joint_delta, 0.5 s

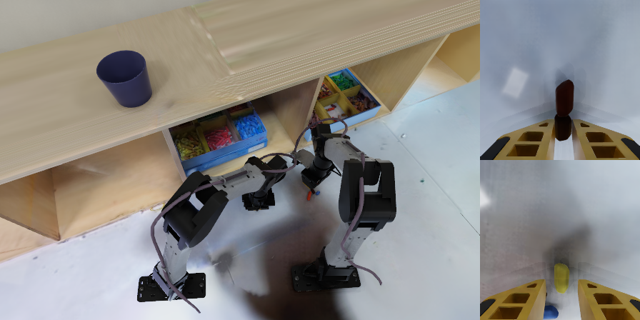R joints -3 104 65 -50 0 -42, 315 -249 25, 1 0 -100, 62 -78 0, 22. L joints -49 115 77 -52 2 -48, 234 -45 16, -2 -2 -100, -1 -100 2, 10. Camera -99 31 913, 50 -3 -86, -6 -100 0

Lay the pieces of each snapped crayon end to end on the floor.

R500524503507502510501 L500500499507499505490
